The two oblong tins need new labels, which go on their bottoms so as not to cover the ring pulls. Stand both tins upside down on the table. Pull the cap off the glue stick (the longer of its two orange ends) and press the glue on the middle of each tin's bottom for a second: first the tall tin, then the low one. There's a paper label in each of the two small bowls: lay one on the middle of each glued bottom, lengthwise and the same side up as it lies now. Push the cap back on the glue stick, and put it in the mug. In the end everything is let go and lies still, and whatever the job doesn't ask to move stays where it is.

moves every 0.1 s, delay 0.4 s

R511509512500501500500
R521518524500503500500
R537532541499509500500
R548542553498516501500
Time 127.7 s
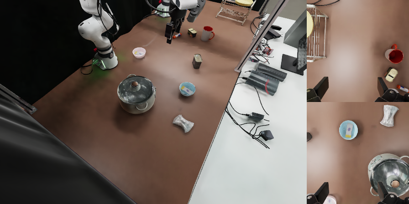C558 R522603411498600508449506414088e426553471 L662593632509600496450501413089e558550699

R553548560497520501500
R553550560497523501500
R551551556496525501500
R549550553496525501500
R549550551496526501500
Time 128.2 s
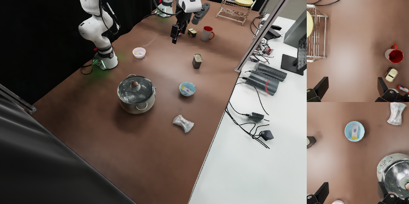C558 R535614426498600509440506420088e430554473 L662593632509600496450501413089e558550699

R550551551496526501500
R551552551495526501500
R552552551495525500500
R555552550496525500500
R556552549496525500500
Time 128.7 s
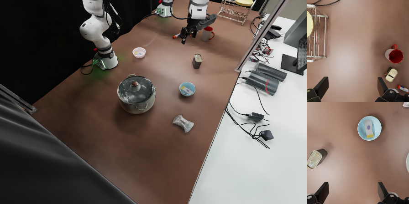C558 R555633449498600507419503442088e440558475 L662593632509600496450501413089e558550699

R557554547497526499500
R557557545496526499500
R555561542496525499500
R554565539496524499500
R545565528497518499500
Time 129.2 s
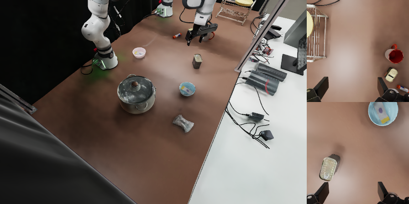C558 R572654471498600504405500469088e454568478 L662593632509600496450501413089e558550699

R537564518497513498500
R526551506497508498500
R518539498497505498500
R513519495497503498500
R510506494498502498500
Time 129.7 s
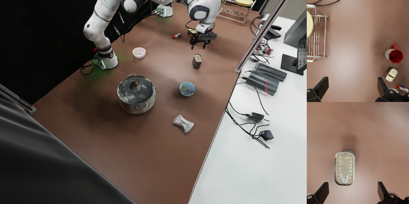C558 R586679487498600502400498493088e469584483 L662593632509600496450501413089e558550699

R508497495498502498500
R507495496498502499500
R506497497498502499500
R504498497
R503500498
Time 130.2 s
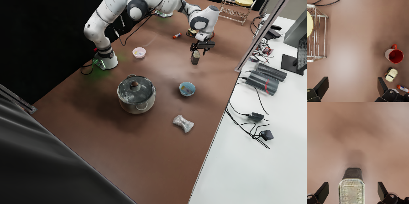C558 R589689487499600502400499496088e474592484 L662593632509600496450501413089e558550699

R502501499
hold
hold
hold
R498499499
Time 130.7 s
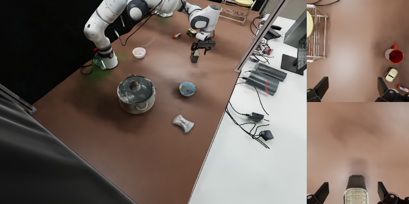C558 R591688486500600501400500498088e474593484 L662593632509600496450501413089e558550699

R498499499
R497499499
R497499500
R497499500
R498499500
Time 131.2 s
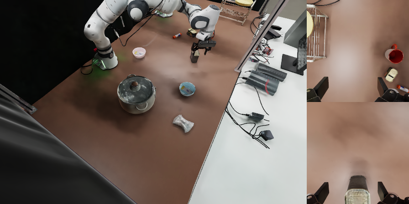C558 R591689486500600500400500498088e474593485 L662593632509600496450501413089e558550699

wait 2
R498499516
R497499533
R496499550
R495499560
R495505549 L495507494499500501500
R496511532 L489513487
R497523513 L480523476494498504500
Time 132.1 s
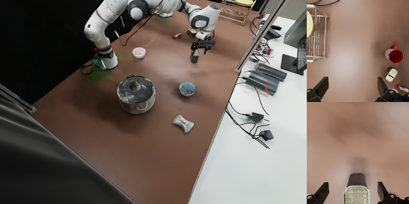C558 R591689492500600500400500498088e474593487 L662593632509600496450501413089e558550699

R499534501 L473529466489497506500
R500539498 L467534461483495510500
R503540498 L463535462479493513500
R505529499 L461535463477492515500
R505517500501500497500 L461534465477491516500
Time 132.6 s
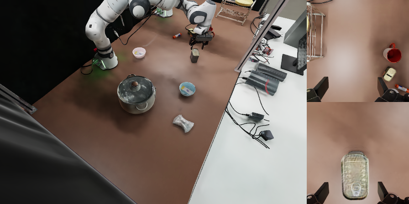C558 R589692506498600499400498497088e475595492 L658598627505600493451496413089e558549699

R506507500501500497460 L462534467477491517500
R506502500501500497460 L463533467477491517500
R506501500501500497460 L464533467477492517500
R506501500501500497460 L464532467477493517500
R505502500501500497460 L464531466478494518500
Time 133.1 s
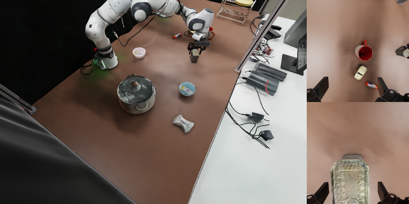C558 R588702505497600500400497498086e476599492 L645613610486593466462464415089e556549700

R502503500500500498460 L465530465478494518500
R501485501501499498460 L466531462479495518500
R499468501502499498460 L467532459479495519500
R497453507513495491490 L468533457480496519500
R494439512524491484490 L469533456480496520500
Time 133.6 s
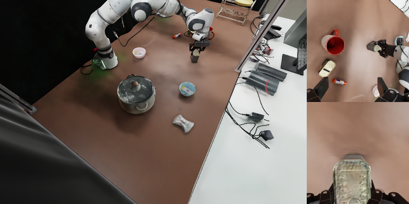C558 R590702505499600500400499498057e476598491 L631625597467573440483433427089e556549700

R487434518533487478490 L469531455480497520500
R478434518536485475490 L467529455480498521500
R472440520535485473490 L466526454480500521500
R470446524533486471490 L467524454480501522500
R471450528531487468490 L468522452480501521500
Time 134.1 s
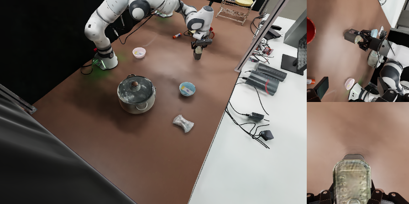C558 R595691509514597519401516494057e472591485 L618638582455544423508416447089e563552695

R475453530531489467490 L469520451481502520500
R479453531530491465490 L472515451485502516500
R486453531532492464490 L476510451488501511500
R493453530532495463490 L481502455492501506500
R500451529534497463490 L484496460494500503500
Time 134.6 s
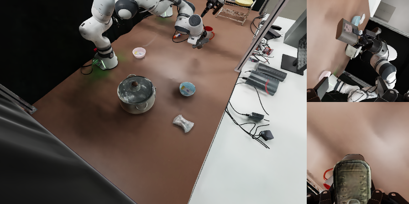C558 R589672518540567563416555495057e460581461 L604648567447512416533412467089e574560685

R504452526530499469490 L489493469496500501500
R506452523526501475490 L493493475
R509461514519502483490 L497496483
R508469507513503489490 L501499487
R508475501508502494490 L502500490
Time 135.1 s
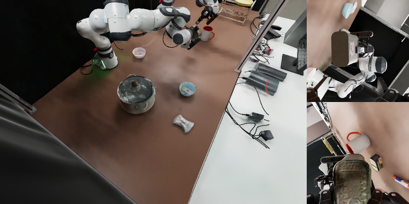C558 R582660530551524583445583510057e453597436 L594652553445498417543413474089e581567677

R507478498505502496490 L503501491
R506479497504501497490 L502501492
R506480497503501497490 L502500492
R505485497503501497490 L501500493
R504491498 L500500494
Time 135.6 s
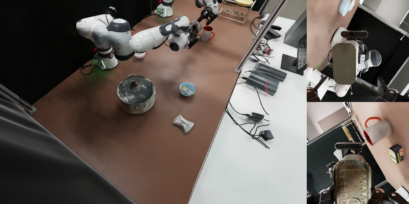C558 R582655535554507584455587522057e453617428 L593651551444497417543413475089e581568676

R502497499 L500500497
hold
hold
hold
hold
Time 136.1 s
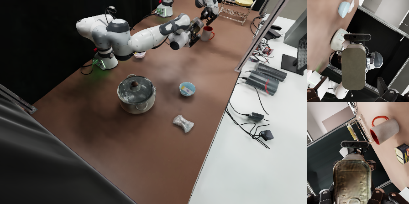C558 R584650534555504583458588524057e452617427 L593651548445497416542413475089e581568675

hold
hold
hold
hold
hold
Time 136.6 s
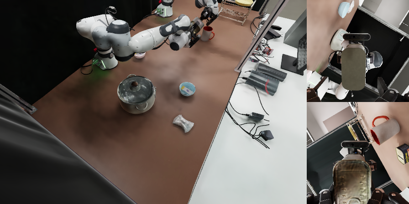C558 R584650534555503583458587525057e452618427 L593651548446497416542413475089e581568675

hold
L494502487499501500500
L488503473498502500500
L482503464
L478503460
L483503470
L490502482
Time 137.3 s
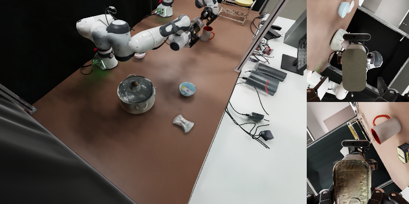C558 R584650534555502584459588525057e452618427 L593651547445497416542413476089e581569674

L498501491
L502501496
L501501498500500500460
L500501498500500500460
L500501499501500500460
